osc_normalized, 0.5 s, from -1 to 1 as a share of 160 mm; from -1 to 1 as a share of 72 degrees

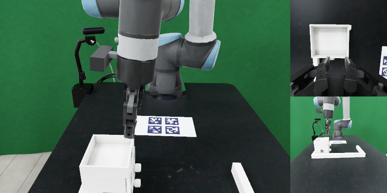R 543 -105 169, 0 -10 -99, -100 3 0, 36. Camera 988 -61 444, -91 -2 -42, -3 100 0

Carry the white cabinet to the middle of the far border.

[-0.150, -0.196, -0.015, 0.057, -0.001, -0.002, 0.15]
